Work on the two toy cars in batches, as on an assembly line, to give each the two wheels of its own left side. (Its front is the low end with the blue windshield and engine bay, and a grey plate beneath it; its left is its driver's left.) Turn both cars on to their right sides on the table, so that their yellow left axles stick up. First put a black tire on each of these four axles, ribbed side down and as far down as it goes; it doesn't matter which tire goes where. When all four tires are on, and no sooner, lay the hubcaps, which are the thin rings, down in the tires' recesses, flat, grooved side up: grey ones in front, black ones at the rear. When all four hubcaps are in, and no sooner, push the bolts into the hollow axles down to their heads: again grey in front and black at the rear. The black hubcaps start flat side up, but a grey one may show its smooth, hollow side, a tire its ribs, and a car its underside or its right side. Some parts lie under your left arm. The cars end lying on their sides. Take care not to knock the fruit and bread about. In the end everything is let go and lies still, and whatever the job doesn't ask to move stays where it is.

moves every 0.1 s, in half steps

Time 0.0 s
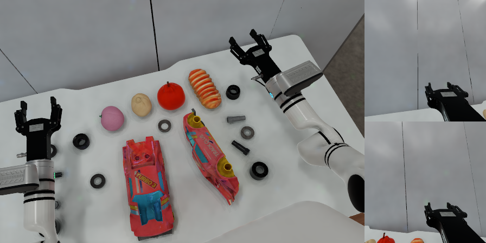C563 R537643384452492587587509549063e577612274 L415646336483488598598500517062e442609232

R516502482498486493500
R531504465497472486500 L500500500498500499500
R548514461494472478500 L498498499496502499500e444484478
R540516458492472477500 L486496497494500498500e442480473
R530520456490474477500 L485496494492500499500
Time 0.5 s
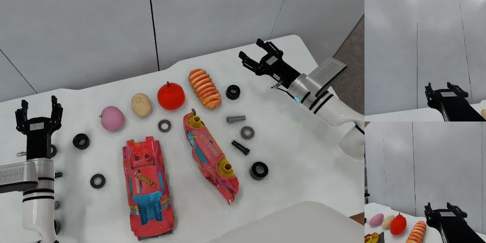C563 R542646374432505573574504568063e591611270 L416646336484491598599500516062e434607229

R526522456486474475500 L490498494493502497500
R523520458484476474500 L483498493491502496500
R524518460485480473500 L487498495488502497500
R520516461486482471500 L488494493488504497500
R517516462485484468500 L485494490488504497500
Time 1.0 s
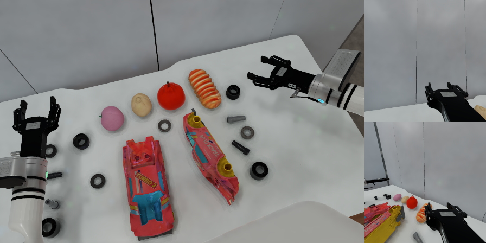C563 R546651363423532556559502580063e606605267 L416645335488500599599497512062e422600223

R518514464485486466500 L484494487486502497500
R520512465488488465500 L485494488484502496500
R520506465489492463500 L487494484481504495500
R520502465491496462500 L488494480481506495500
R525494469494502461500 L486490475479506494500
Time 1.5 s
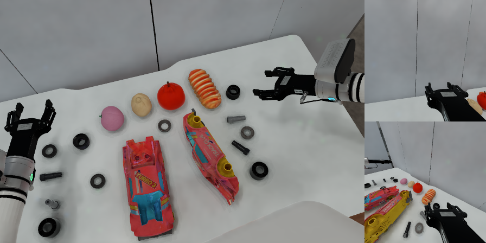C563 R549654352434561545555498583063e620592266 L415644331493517598599493508062e411588217

R529490471496506462500 L488490471477506493500
R529488475494508465500 L488484465475506492500e461426468
R527492481491512468500 L488484461472508493500e465418469
R520496482487516473500 L489484453472508493500
R510498480485518479500 L489482451472508493500
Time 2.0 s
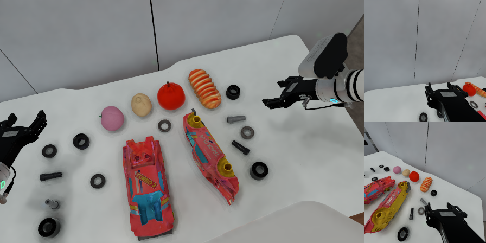C563 R555654345459581543567495574063e626574273 L415641322503540592599485503062e402569211

R503498475482520484500 L491478451474508494500
R499496474481522488500 L492476454477508498500
R497492471482526491500 L496478462484506498500
R493488469482526491500 L496482466486506499500
R492486465482524491500 L497488469487506499500
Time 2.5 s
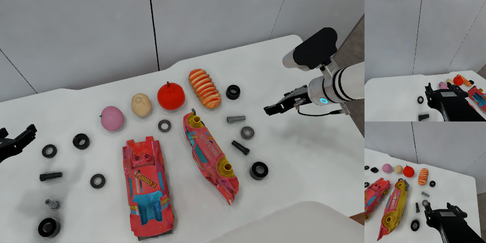C563 R557654337477591534584500555063e620571281 L415636311510554583598479501062e401551207

R492482465481526493500 L495488474490506503500
R494482461481524493500 L499486480493504502500
R495482464483518493500 L499484487495504502500
R495484470487512495500 L499488491496504500500
R498486478490510494500 L500488494
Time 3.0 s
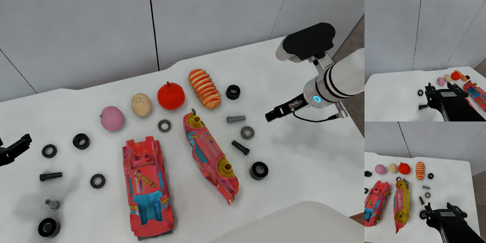C563 R556650328489597523593502537063e614569287 L415634306513560579598478500062e402542208

R498488482491510494500 L501488498499504502500
R498490484494508498500 L500494496
R500492485494506498500 L498492499499502502500
R499492487494506498500 L499492497
R500492489495506496500 L500494496498502499500
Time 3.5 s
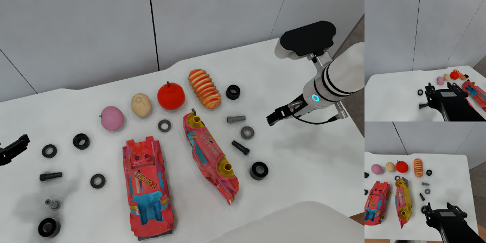C563 R557648324494598518595501530063e611567290 L415633305514561578597478500062e402539209

R499494487495506496500 L500496496
R497496490 L499492502e501502487
R500498496 L499494502e499506487
L497508490
L500506496
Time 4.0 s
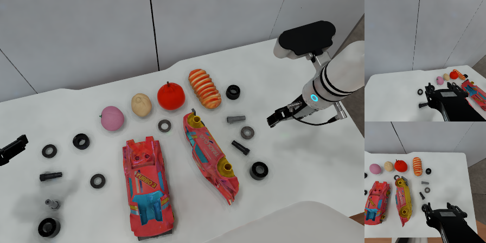C563 R557647323495598517596500528063e610566291 L415632304515561578598478499062e403538208

hold
hold
hold
hold
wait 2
L500502500497500501500e501498503
